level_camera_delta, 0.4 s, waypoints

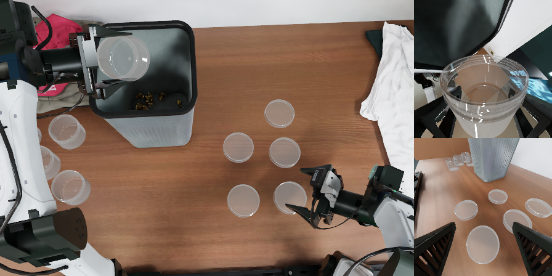R 216 822 188, -81 43 39, 44 0 90, 94. L -145 541 365, 85 37 38, -7 -63 77, 79. Camera 922, 0 93 36, 100 0 0

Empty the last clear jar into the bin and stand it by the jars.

R500501500501500500501 L390500440562492539459
